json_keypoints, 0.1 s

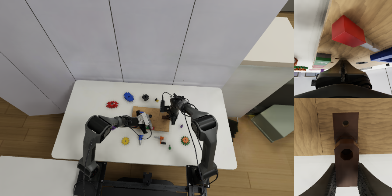R 352 -166 41, -1 -3 -100, 100 -8 -1, 24. L 315 -10 31, 28 -69 -67, 93 36 2, 0. Camera -95 6 1091, 49 0 -87, 3 -100 1
{"right": {"points": [353.2, -162.5, 160.9, 330.3, -164.3, 41.1, 374.1, -167.7, 40.8]}, "left": {"points": [281.8, 73.2, 110.9, 324.5, -6.1, 31.0, 305.8, -13.3, 30.6]}}

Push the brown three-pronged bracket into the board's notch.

{"right": {"points": [352.0, -163.3, 160.9, 341.4, -162.8, 41.0, 361.4, -164.2, 40.9]}, "left": {"points": [274.5, 80.0, 93.2, 313.8, 6.9, 6.0, 295.2, -0.4, 6.0]}}
